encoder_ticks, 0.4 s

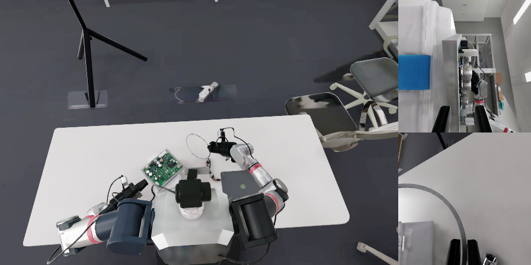R joints -39 -39 22 -85 111 -45 108, 458 -114 105, 44 61 -65, 9 -76 -65, 6. L joints -2 67 -43 -88 25 -63 -13, 244 254 162, 63 -77 0, 0 0 100, 26. Camera -134 -23 1327, 50 -2 -87, -6 -100 -1
1604,1600,2296,1078,3312,1532,3276,6,2021,2810,1564,1052,2327,1334,1904,26

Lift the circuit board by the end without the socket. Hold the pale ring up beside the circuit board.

1604,1600,2296,1078,3312,1532,3276,0,2000,2780,1555,1087,2323,1332,1900,27
